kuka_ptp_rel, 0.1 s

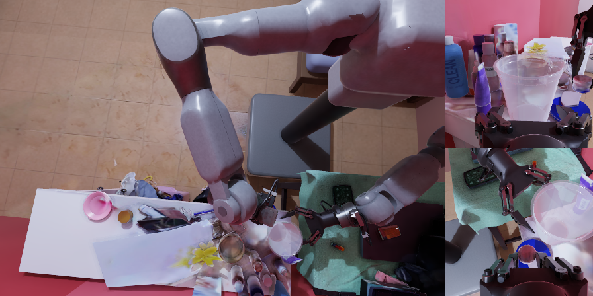R joints 36 11 -80 102 40 -27 -57, 436 -271 119, 11 45 -88, 96 -27 -1, 30. L joints 32 -73 23 -87 -24 23 17, 505 -203 83, 41 -85 -34, -90 -44 0, 89. Camera 359 -438 879, -16 -1 -99, -9 100 0

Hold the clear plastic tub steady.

R: PTP_REL {A1 1.14, A2 0.06, A3 0.69, A4 0.41, A5 -0.03, A6 -1.27, A7 -1.23}
R: GRIP(17.5)
L: PTP_REL {A1 -0.96, A2 -0.49, A3 1.18, A4 1.17, A5 -0.92, A6 -0.64, A7 -0.81}
